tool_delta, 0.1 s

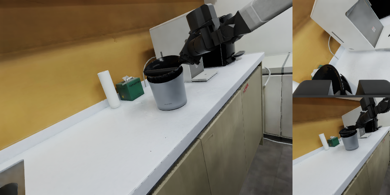R 124 92 612, -12 15 98, 71 70 -2, 8. Camera 279, -9 32 94, 96 28 0

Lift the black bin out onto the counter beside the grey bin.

R502499501500501501492
